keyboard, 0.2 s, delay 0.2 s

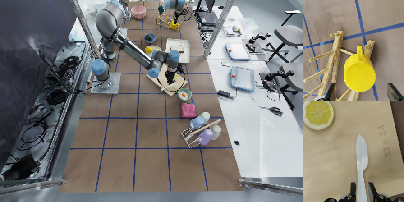R 162 935 713, 0 100 0, 46 0 -89, 23. L 285 862 1561, 0 86 51, -21 50 -84, 78. Camera 1010, 0 87 49, 100 -1 0

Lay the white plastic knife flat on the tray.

R> r1 w1 x1 L> x1
